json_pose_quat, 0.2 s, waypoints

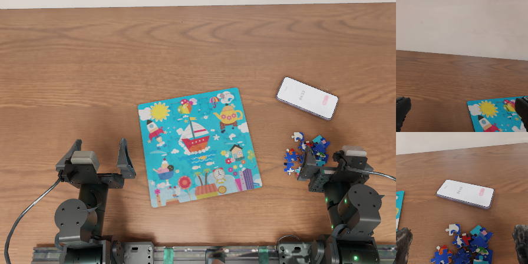R 231 -263 146, 94 -5 -35, -8 -99 -6, 94. L 236 254 198, 100 -2 -9, -1 -100 9, 94. Camera 27 30 890, 33 1 -95, 0 -100 -2
{"right": {"position": [0.231, -0.263, 0.146], "rotation": [0.003, -0.820, 0.051, -0.570], "gripper": 0.094}, "left": {"position": [0.236, 0.254, 0.198], "rotation": [0.036, 0.739, 0.026, 0.673], "gripper": 0.094}}

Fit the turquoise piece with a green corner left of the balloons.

{"right": {"position": [0.224, -0.268, 0.129], "rotation": [-0.005, -0.919, 0.047, -0.391]}}
